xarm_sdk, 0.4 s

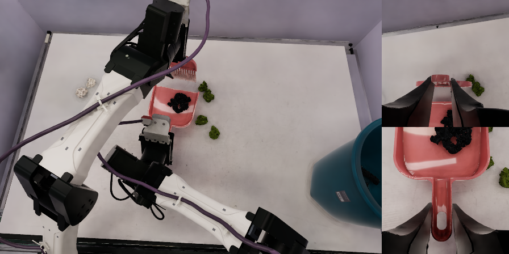R 352 84 83, 87 -16 -47, -16 -99 2, 25. L 570 56 232, 85 -14 -51, -17 -99 0, 21. Camera 147 2 763, 34 1 -94, 4 -100 1
right.set_servo_cartesian([351.8, 84.0, 83.1, 177.0, -62.2, -6.8])
right.set_gripper_position(256)
left.set_servo_cartesian([569.7, 56.0, 231.5, 179.9, -59.3, -9.6])
left.set_gripper_position(213)

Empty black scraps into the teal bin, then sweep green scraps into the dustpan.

right.set_servo_cartesian([330.5, 36.8, 138.6, 180.2, -61.2, -8.4])
right.set_gripper_position(0)
left.set_gripper_position(0)
